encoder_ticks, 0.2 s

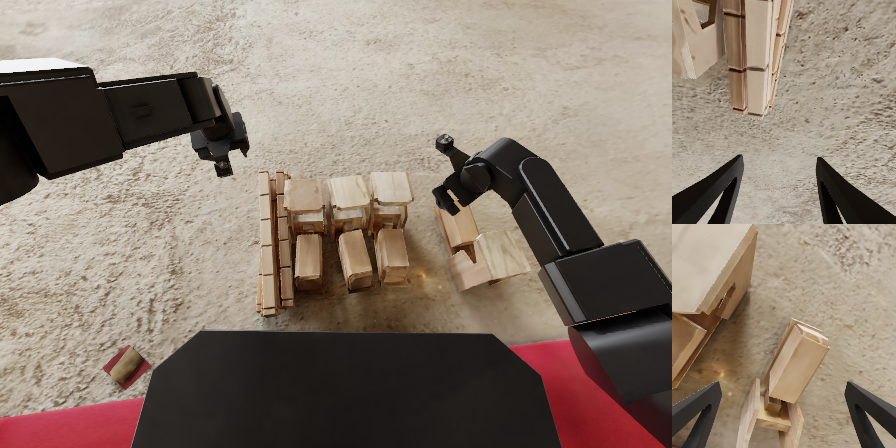R joints -24 21 20 -73 -15 24 71, 607 -247 220, 32 -1 -95, 58 -79 20, 94. L joints 66 -29 -93 60 -74 -43 45, 673 256 253, 17 0 -99, -28 96 -5, 55. Torso joints 326. Base. Camera 217 23 762, 49 0 -87, 1 -100 1
1770,2290,2277,1213,1881,2323,2861,94,2794,1716,991,2727,1209,1558,2558,55,326,0,0,2048

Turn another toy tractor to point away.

1696,2307,2357,1270,1867,2494,2858,95,2794,1716,991,2727,1209,1558,2558,55,326,0,0,2048
